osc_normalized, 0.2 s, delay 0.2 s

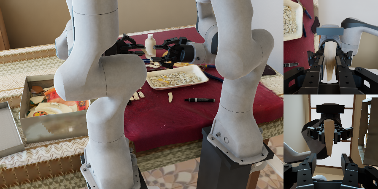R 336 -62 218, 0 98 17, 0 17 -98, 40. L 365 -3 229, 0 -99 -17, -1 -17 99, 16. Camera -778 377 807, 79 -27 -55, -32 -95 0

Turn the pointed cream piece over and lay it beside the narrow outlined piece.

[0.001, 0.042, 0.003, 0.000, 0.000, 0.000, 0.05, 0.000, 0.000, 0.000, 0.000, 0.000, 0.000, 1.00]
